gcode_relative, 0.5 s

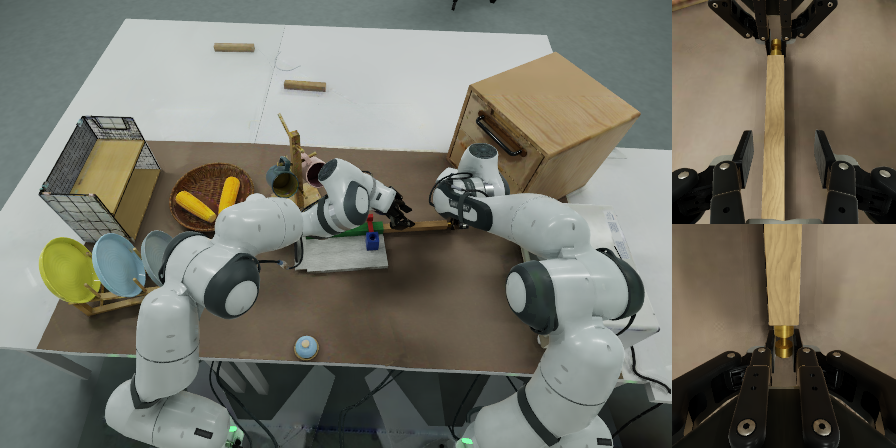R 626 -317 22, 1 -2 -100, 99 11 1, 17. L 595 -162 98, 9 -70 -71, -99 -12 -1, 50. Camera -119 21 1126, 55 3 -83, 5 -100 -1

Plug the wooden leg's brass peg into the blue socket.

T1 G91 G1 X0.4 Y1.1 Z0.3 A-0.1 B0.0 C-0.1 S0.3
T2 G91 G1 X0.6 Y-4.6 Z-8.6 A0.1 B0.0 C-0.1 S49.7
